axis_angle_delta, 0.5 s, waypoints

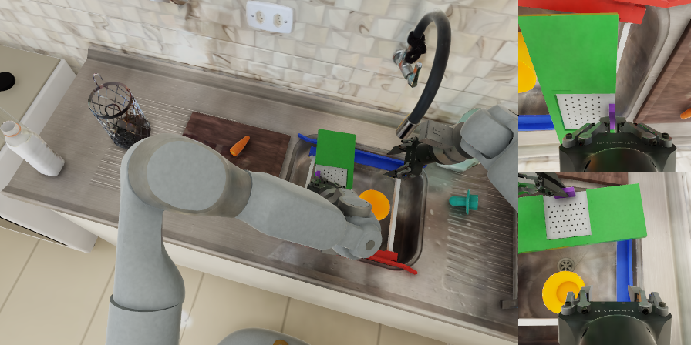R 642 -120 213, 16 35 -92, 98 1 17, 56. L 556 49 205, 63 20 -75, -16 98 13, 9. Camera 173 102 1025, 40 11 -91, 27 -96 0

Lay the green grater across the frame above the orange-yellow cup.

right position: 0.0 -0.5 1.3; rotation: -0.22 0.97 -0.10 7.8; gripper: 5.6
left position: 0.2 -10.4 -1.7; rotation: -0.54 0.65 -0.54 11.1; gripper: 0.0
